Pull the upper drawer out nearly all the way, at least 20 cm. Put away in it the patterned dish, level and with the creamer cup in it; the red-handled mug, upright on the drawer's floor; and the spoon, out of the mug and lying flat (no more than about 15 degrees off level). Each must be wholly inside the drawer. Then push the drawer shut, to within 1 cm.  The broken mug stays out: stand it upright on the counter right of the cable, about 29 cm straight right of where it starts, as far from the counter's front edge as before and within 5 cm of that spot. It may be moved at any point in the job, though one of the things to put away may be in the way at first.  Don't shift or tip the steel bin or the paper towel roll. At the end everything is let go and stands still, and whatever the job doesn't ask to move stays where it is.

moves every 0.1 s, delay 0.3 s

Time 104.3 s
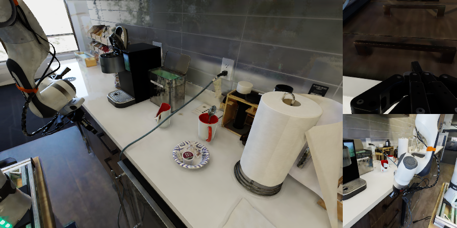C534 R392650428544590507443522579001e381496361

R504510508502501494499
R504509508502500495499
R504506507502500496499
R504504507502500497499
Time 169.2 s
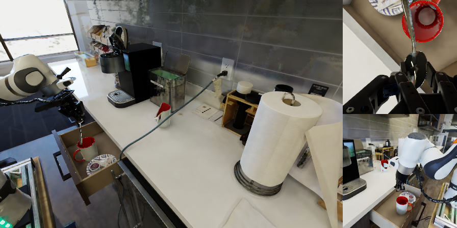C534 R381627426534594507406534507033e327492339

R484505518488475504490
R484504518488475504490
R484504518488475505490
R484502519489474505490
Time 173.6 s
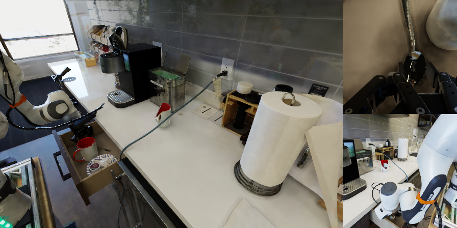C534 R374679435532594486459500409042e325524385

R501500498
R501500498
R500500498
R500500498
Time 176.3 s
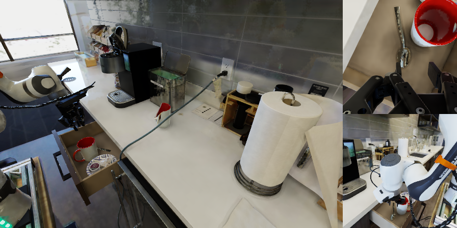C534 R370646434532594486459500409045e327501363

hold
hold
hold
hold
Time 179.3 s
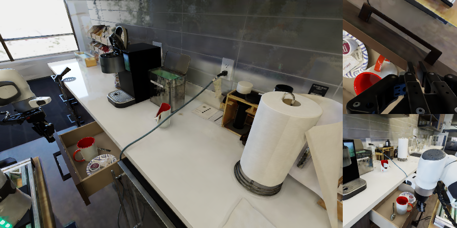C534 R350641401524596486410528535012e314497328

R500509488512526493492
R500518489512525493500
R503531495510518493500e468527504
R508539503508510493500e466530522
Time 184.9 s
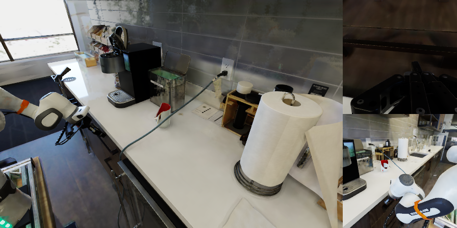C534 R398664437554583513446523581000e297543372

R495491494
R489483489
R481465480499499501500
R472449472498498501500
R475434467495493505500
R478428461491489509500
R494429461488485513500
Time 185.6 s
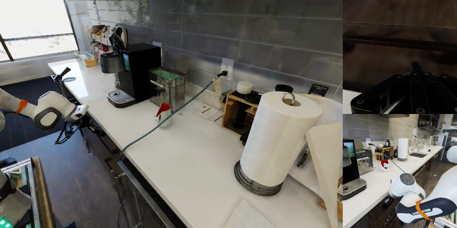C534 R398659437556582514445523580000e295541368

R509434461484482516500
R525452462482481519514
R535466466481480520508
R535483471483482520512
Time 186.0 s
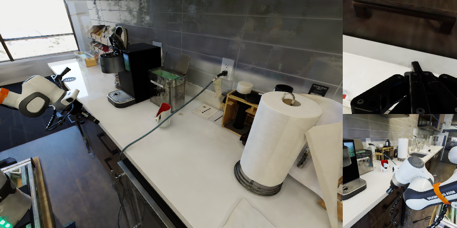C534 R397635436556581519435528571000e293529354

R531494476485484519500
R526500482486485517506
R512506487489489514500
R511504491490489514506
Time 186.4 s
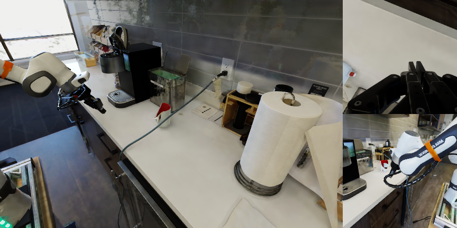C534 R412617431545588517421531554011e306510352

R513502491490488513507
R520498491489487513505
R513501490491490512500
R515500491491490513507
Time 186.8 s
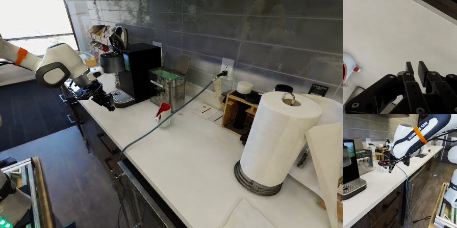C534 R423613430538592514414529541019e319502356

R516500491490489514507
R520497492489487514505
R513500492491490513500
R515500494492490513505
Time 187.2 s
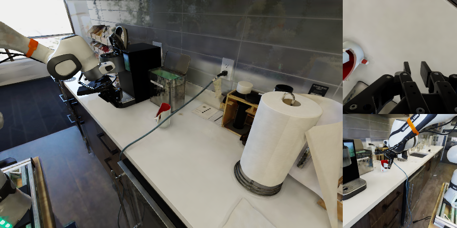C534 R434608430533594511409529530026e327499359

R516500495491489514505
R520499496490487514505e557486498
R513502496492490513500e549488496
R515501498492489513500
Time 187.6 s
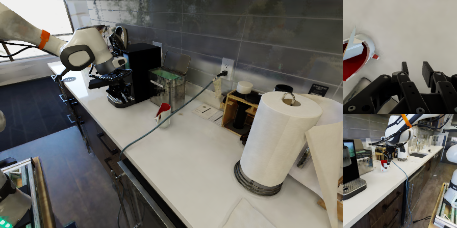C534 R444603430528596508405526518030e337496362

R517501500492488513500
R522500501491487513500
R515500499492490512500
R518499499492490511507
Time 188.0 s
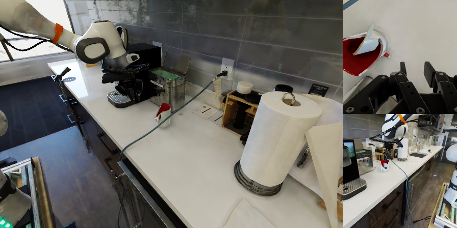C534 R455600431522597504403522506033e349495364

R520499501491488511507
R526499503489487510505
R520501500490490508500
R524504502489490508500
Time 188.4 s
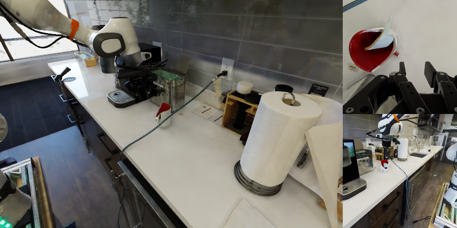C534 R465599432515599501401515493038e360497369

R525506505489489508500
R530506509489488508500
R524506507491491507500
R523505507491492507500
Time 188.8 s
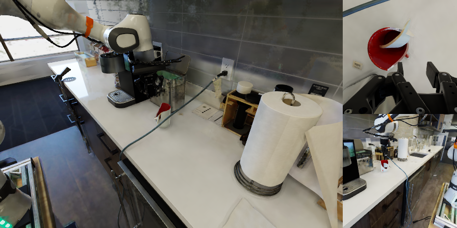C534 R476597433510599496402509480040e370502374

R520503508492493507500
R517500509492493506500
R515498508493494505500
R512497506494495505500
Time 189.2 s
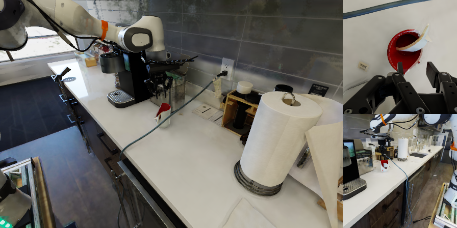C534 R486600435506599490405503470040e380511381

R506495505495497504500
R503494504496498504500
R501492503497499504500
R500491503497499504500
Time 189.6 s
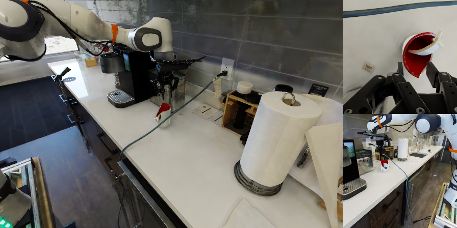C534 R493601437505599486407499463040e388519384

R500491503497499504500
R501491502497499504500
R499491502497499503500
R497491501497500503500
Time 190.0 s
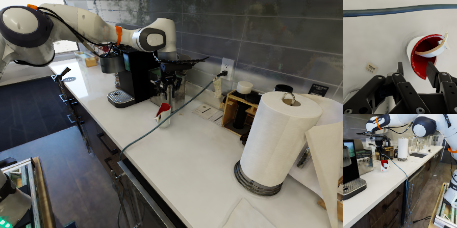C534 R496602438504599484408497460040e392524385

R494491501498501502500
R492490501498501502500
R490489500498501502500
R490489499499502503500
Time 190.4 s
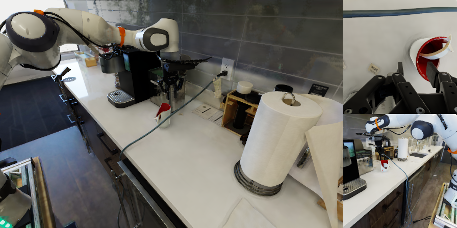C534 R498602439503599483409496458040e395527385

R492490499499502502500
R495492498
R497494498
R498496498
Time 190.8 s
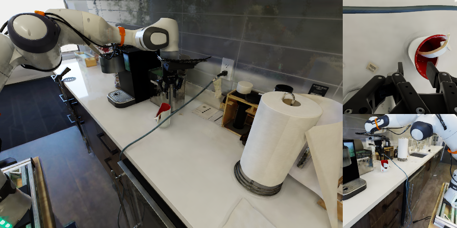C534 R497601439502598482410494457040e396528386

R498497498
R498498498
R499499498
R499500498
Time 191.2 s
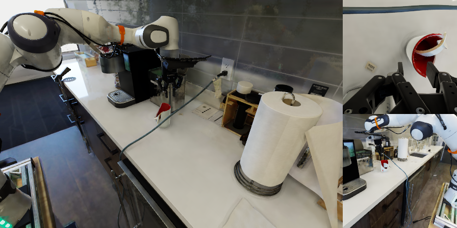C534 R496600439501598482409493459040e396527385

R499501498
R499501498
R499501498
R498501498
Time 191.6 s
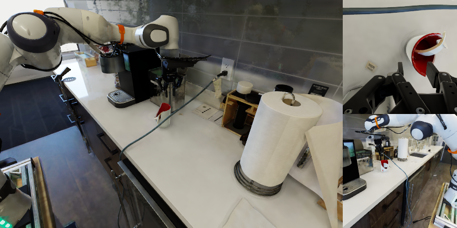C534 R496599439501598482409493459040e396527385

R498501499
R498501500
hold
hold
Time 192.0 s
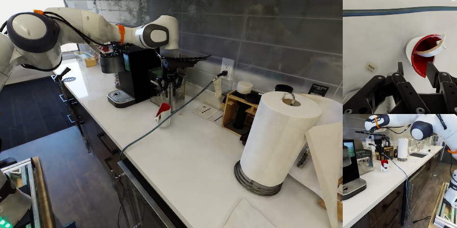C534 R497600439501598482409493459040e396527385

hold
hold
hold
R502500500
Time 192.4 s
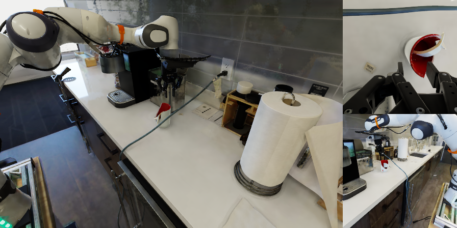C534 R496600439500598481409493459040e396527385

R502500500
R502506500
R501512500
R499520499
R498527498
R498528498
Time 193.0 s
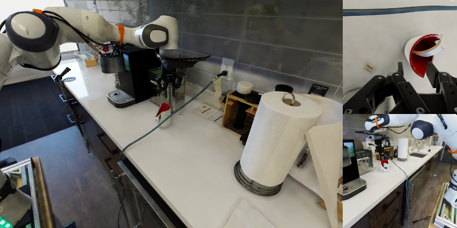C534 R496600439500598482409493459040e395527385

R499528498
R501524498
R502522499
R503520499
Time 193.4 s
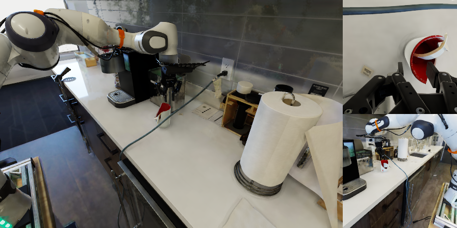C534 R495606438501598481409493460040e394527386

R503520500
R504519500
R504519501
R504515502
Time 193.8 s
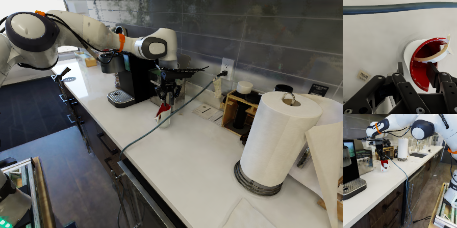C534 R494611436500598481408493461040e393527387

R504512503e500511506
R504508504e500511506
R505506504
R506505503
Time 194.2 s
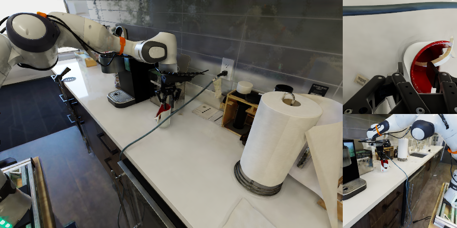C534 R494615435500598481408493461040e393527387

R506505503
R506505502500499499460
R505503502500499499460
R504501503500499499463
